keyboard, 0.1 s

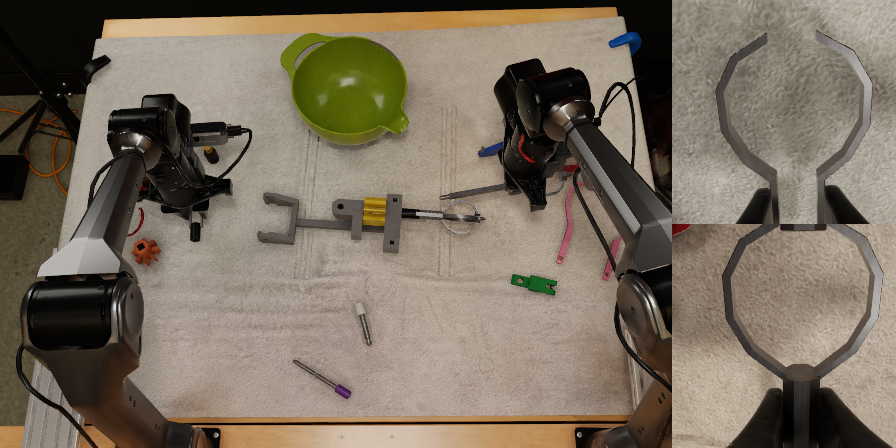R 206 895 414, 1 100 -1, 16 -1 -99, 14. L -281 923 395, 0 100 -4, 100 0 4, 20. Camera 968, -6 93 37, 100 7 0

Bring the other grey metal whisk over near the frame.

R> d1 f5 w2 e2 x14 L> f2 x20
